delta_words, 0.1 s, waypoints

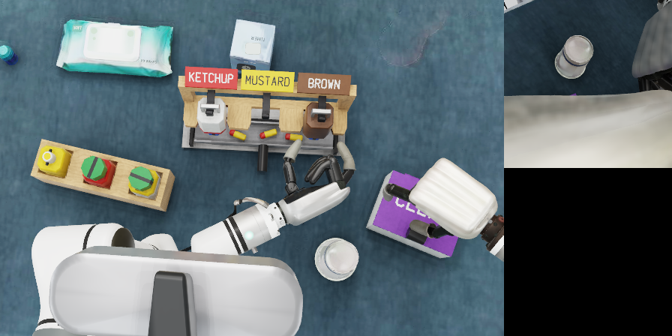R 231 942 109, -54 81 -20, -68 -29 67, 49, tips -20 90 127, -34 135 146, -32 81 87, -42 81 67, -56 83 55. L 106 975 215, 5 36 93, 100 1 -6, 57, tips -2 87 129, 12 140 147, 18 80 84, 35 78 77, 50 82 63. Camera 1124, 0 98 18, 100 0 0

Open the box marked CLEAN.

R right 18 down 25 near 11 tipaway 1 ccw 6 tipright 12 close 3t500499501 L right 0 tipaway 0 open 7t500501499i500500500
